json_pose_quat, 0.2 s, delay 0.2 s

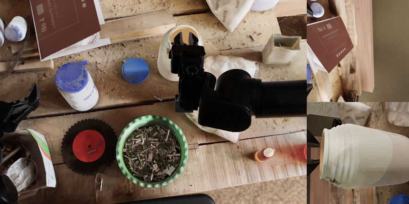R 563 -102 215, 86 -12 -50, 14 99 0, 21. L 461 315 282, 92 -30 -26, -30 -95 2, 99. Camera 191 23 898, 29 -3 -96, -10 -99 0
{"right": {"position": [0.563, -0.102, 0.215], "rotation": [0.500, 0.061, 0.863, -0.033], "gripper": 0.021}, "left": {"position": [0.461, 0.315, 0.282], "rotation": [0.102, 0.787, -0.114, 0.598], "gripper": 0.099}}

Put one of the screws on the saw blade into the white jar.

{"right": {"position": [0.547, -0.137, 0.261], "rotation": [0.501, 0.060, 0.863, -0.032], "gripper": 0.022}, "left": {"position": [0.414, 0.280, 0.220], "rotation": [0.006, 0.768, -0.245, 0.592], "gripper": 0.027}}
